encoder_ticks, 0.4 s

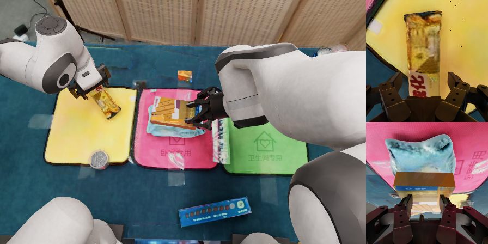R joints 17 10 0 -146 85 138 -10, 412 -15 103, 5 71 -70, -100 7 0, 44. L joints 57 27 -44 -136 38 150 74, 490 321 54, 0 0 -100, -67 74 0, 72. Camera 100 -9 869, 34 2 -94, 8 -100 1
2245,2162,2043,389,3021,3616,1935,44,2695,2352,1545,504,2485,3751,2892,72

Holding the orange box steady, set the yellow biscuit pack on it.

2245,2173,2043,393,3028,3618,1926,44,2669,2374,1576,513,2514,3766,2871,72
